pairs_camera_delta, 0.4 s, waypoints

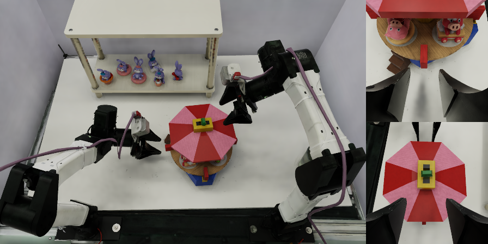R 119 -32 789, -83 35 43, -11 -87 48, 59. L -84 75 924, 96 6 28, 10 84 -53, 44. Camera 942, -1 -53 -85

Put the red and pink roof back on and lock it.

R: position x=-2 y=-3 z=-4 rotation rx=-1.2 ry=-2.5 rz=+1.3 grip=+1 | L: position x=-2 y=-5 z=-6 rotation rx=+0.5 ry=+0.2 rz=+0.0 grip=+1
